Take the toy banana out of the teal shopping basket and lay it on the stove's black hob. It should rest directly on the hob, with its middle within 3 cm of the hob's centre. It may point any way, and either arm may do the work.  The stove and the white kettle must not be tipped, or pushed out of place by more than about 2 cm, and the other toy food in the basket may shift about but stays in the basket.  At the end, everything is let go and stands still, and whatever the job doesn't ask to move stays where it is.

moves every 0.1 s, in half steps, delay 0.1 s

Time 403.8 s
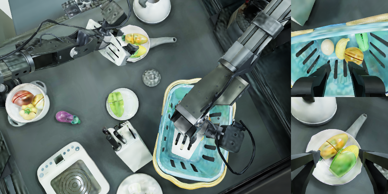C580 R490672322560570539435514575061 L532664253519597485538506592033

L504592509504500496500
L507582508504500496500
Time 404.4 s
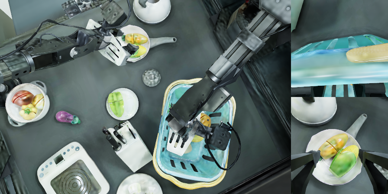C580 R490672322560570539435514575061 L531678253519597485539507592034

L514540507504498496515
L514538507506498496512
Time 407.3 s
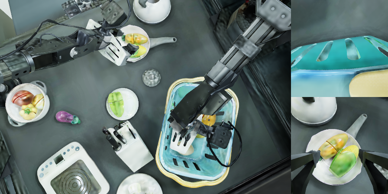C580 R490672322560570539435514575061 L535678255524597490537500593027

L476352495493510505490
L474342494492518507490
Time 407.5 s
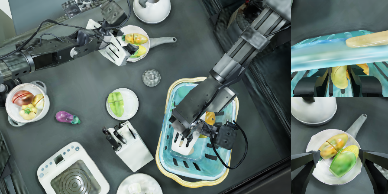C580 R490672322560570539435514575061 L535668255524597490538500593026

L443354480488538510490
L411368467485554513490
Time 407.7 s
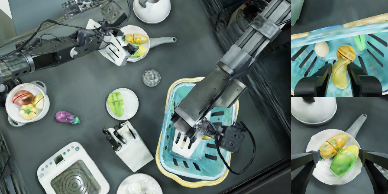C580 R490672322560570539435514575061 L533657253522597488545501589026

L381406457483568512490
L363438452481574511490
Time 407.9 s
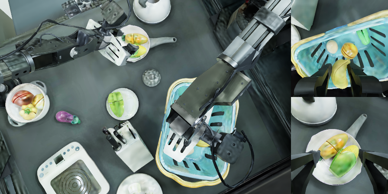C580 R490672322560570539435514575061 L525648249516597481561506579026

L360456453479578507490
L361458456477580506490
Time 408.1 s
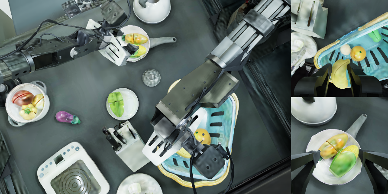C580 R490672322560570539435514575061 L514647244510596474577509563026

L366456456477580506490
L367456458475580505490
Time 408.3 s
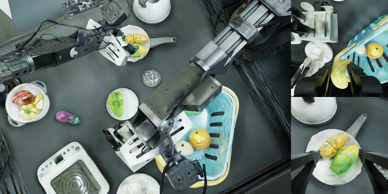C580 R490672322560570539435514575061 L504645240502595468590511541026

L369462457475580505490
L368466457473580505490
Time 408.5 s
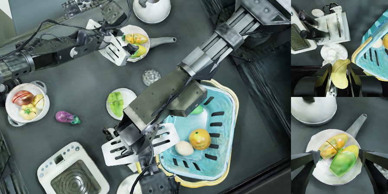C580 R490672322560570539435514575061 L494644235495593464598512518026

L367484452472578502490
L367494449472578502490
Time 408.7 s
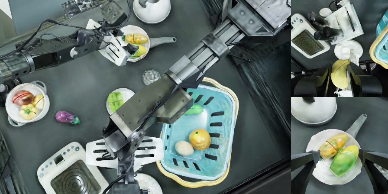C580 R490672322560570539435514575061 L485645230487591461599511494026

L370520451472574502490
L374540453472572502490
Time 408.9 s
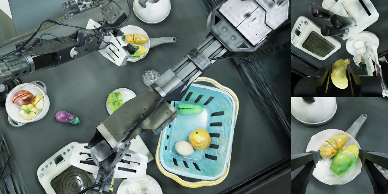C580 R490672322560570539435514575061 L475650225480589459595508470026

L392554462472564502490
L409564473475556501490
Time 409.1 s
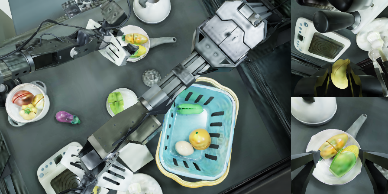C580 R490672322560570539435514575061 L467658220474588459587503451026

L425552485482538505490
L437540491487522507490
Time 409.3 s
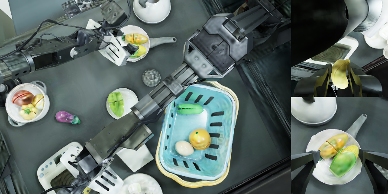C580 R490672322560570539435514575061 L462668218471587460580499440026

L452522494488512510490
L459510497490508511490
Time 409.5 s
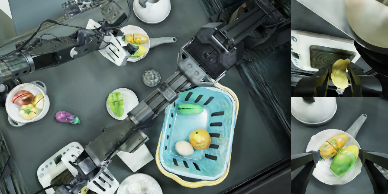C580 R490672322560570539435514575061 L460674217470586460579499438026

L465500503491506509490
L470498505494506508490
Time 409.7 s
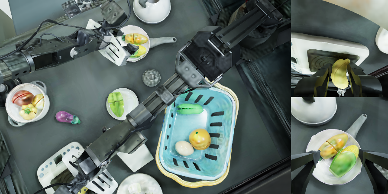C580 R490672322560570539435514575061 L459678216469586459578499438026

L471492510494506508490
L474494512495504506490
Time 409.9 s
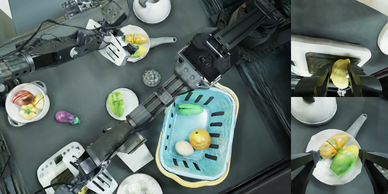C580 R490672322560570539435514575061 L459678216467585458578499437026

L477494515497504505490
L479490514498504504490
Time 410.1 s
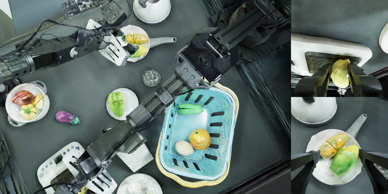C580 R490672322560570539435514575061 L458678215467584457578499437026

L479490516
L479492516
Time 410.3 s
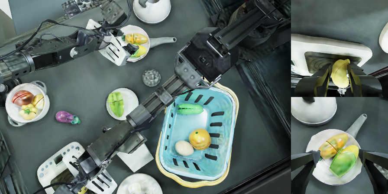C580 R490672322560570539435514575061 L458678215467584457578499437026

L478492518
L479492516
L479492516
L482492513
L482492513
L485492513
L486490511
